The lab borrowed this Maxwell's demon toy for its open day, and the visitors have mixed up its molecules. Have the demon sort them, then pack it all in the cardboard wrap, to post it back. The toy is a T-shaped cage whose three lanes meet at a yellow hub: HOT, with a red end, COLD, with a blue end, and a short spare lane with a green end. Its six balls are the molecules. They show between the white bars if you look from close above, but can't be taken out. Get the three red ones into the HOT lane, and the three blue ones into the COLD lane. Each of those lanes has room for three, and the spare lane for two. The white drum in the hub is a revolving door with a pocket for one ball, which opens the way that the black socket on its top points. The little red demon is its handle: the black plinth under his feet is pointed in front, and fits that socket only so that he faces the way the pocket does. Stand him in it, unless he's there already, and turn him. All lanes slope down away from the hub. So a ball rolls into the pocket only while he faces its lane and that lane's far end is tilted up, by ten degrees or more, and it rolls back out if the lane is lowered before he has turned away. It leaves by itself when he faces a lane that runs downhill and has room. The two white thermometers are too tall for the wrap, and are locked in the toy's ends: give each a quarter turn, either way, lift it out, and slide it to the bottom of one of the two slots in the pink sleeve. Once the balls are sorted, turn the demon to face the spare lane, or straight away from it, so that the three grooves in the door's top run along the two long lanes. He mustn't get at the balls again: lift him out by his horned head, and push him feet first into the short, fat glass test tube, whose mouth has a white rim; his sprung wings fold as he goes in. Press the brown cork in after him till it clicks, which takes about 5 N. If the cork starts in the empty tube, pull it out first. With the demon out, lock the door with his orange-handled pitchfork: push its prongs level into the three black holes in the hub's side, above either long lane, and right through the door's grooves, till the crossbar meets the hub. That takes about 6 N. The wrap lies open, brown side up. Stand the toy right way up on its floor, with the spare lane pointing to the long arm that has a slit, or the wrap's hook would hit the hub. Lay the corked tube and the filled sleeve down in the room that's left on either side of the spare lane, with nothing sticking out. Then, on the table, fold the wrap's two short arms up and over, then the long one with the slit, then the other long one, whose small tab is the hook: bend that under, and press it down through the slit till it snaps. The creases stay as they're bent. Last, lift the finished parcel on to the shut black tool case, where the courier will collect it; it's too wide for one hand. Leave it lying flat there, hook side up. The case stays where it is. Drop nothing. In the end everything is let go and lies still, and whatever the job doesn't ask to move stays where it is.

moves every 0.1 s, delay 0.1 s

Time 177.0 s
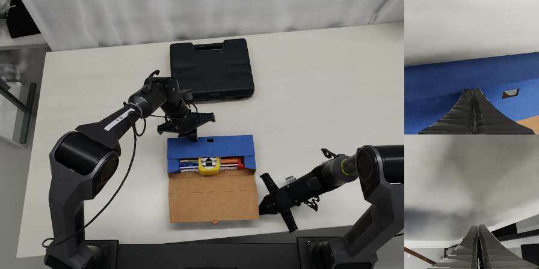C566 R533709284431567473537501407000 L492701336530594484595471511000

R492469518499512500500 L479551472487501510500
R493466520498511502500 L479550473487501510500
R494465521498509502500 L480549473488501510500
R495465521499507502500 L480548474488501511500
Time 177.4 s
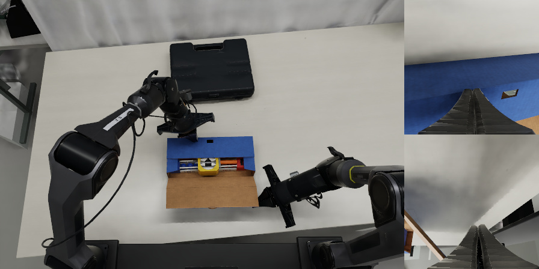C566 R531701290429568482525501403000 L492701336531594483595471512000

R496466521499507502500 L480548474488501511500
R497468523499507502500 L481548474488501510500
R498470525499507501500 L480548474488501510500
R498473529499508500500 L480549474488501511500
